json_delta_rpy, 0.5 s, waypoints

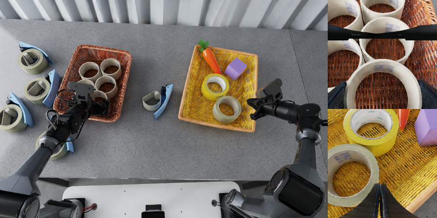R 349 -369 115, 56 41 -72, 59 -81 0, 0. L 386 209 77, 69 -15 -70, -22 -98 0, 82. Camera -2 -1 868, 40 -5 -92, -4 -100 4

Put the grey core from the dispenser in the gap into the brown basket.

{"left": {"position": {"x": 1.3, "y": -0.7, "z": 2.6}, "rotation": {"roll": -0.1, "pitch": -0.4, "yaw": -0.2}, "grip": 0.72}}
